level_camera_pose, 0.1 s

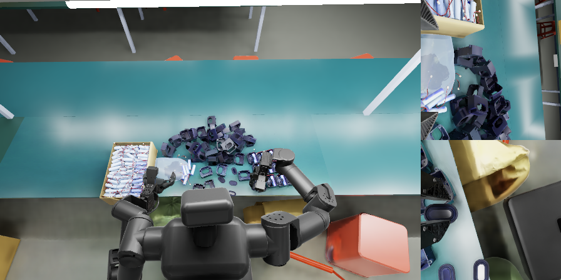R 243 1253 444, -5 99 -17, -96 0 27, 30. L -256 1087 472, 10 56 82, 99 3 -14, 108. Camera 1317, -1 86 52, 100 1 0
R561813361495599483404500527030 L436772368510556582599503486108

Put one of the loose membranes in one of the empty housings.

R563813362498599483401500513028
